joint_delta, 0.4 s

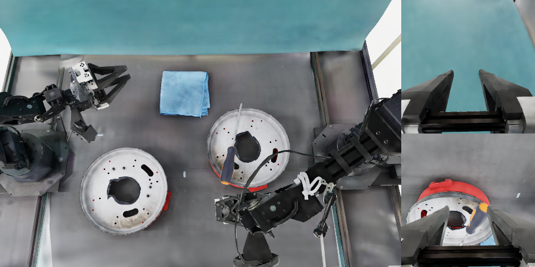R joints 31 9 3 -12 85 -60, -158 -128 165, 24 0 -97, -4 100 0, 47. L joints 25 -37 66 0 -30 91, 147 157 269, 42 -91 0, 0 0 -100, 33. Camera -263 -14 958, 34 -2 -94, -2 -100 1

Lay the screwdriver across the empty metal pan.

R507502491496502496501 L500500500500500500501
